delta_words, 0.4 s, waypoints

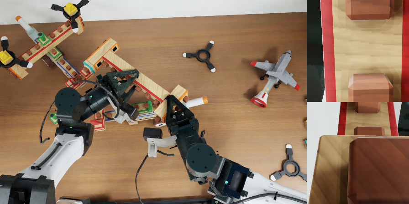R 45 601 231, -30 9 95, -12 -99 6, 31. L -54 618 312, 84 -7 54, 12 99 -5, 32. Camera 893, -1 93 36, 100 1 0

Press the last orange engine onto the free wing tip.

R left 2 up 1 away 2 cw 1 close 31 L left 4 down 3 away 2 tipnear 1 ccw 1 close 32
